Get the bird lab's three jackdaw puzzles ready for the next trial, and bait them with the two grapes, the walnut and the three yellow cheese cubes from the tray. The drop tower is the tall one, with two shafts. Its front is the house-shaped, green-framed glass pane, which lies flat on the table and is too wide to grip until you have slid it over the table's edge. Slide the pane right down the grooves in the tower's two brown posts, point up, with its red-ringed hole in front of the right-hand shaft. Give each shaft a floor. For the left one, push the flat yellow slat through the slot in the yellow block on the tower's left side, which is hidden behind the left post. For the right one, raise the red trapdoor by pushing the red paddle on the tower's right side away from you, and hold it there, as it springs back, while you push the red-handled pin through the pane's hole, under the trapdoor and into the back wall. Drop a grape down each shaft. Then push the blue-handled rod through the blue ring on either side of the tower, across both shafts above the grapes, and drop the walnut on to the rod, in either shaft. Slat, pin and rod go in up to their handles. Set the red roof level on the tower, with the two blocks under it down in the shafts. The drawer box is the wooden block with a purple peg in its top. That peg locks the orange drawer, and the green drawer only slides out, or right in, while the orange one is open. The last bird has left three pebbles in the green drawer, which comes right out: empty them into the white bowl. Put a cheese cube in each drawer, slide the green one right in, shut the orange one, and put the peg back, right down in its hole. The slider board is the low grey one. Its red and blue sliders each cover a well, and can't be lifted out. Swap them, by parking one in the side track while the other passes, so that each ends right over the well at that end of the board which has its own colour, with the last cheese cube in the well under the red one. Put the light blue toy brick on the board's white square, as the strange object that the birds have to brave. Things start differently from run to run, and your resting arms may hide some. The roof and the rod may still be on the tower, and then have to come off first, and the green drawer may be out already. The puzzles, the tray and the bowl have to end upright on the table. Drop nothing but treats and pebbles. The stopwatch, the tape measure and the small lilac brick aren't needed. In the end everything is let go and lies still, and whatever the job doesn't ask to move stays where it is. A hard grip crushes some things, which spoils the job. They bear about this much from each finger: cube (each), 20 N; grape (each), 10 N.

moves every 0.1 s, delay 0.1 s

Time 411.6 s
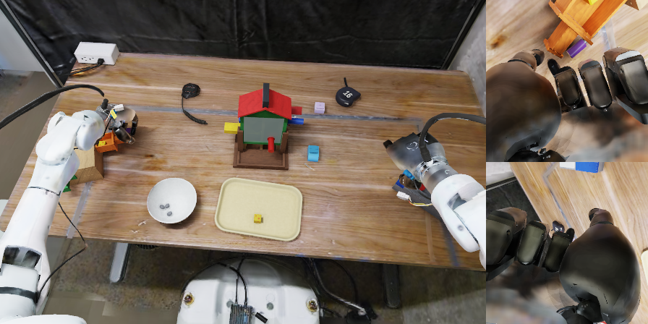C559 R590663347523593527511526404036e630618222 L414710400500600500481500598008e402646277

L478501493
L480501494
L484501495
L486500495
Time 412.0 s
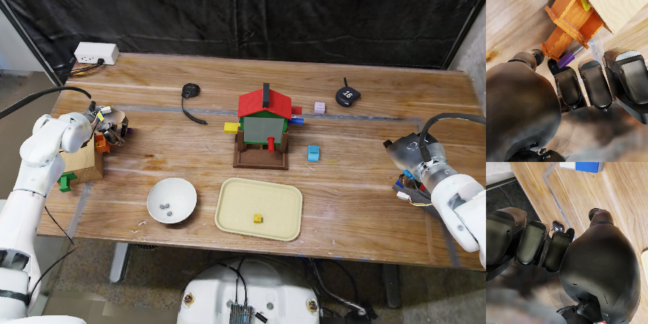C559 R590663347523593527511526404036e630618222 L407710398500600500481500598008e400644276

L488500496
L489500496
L490500497
L493500497
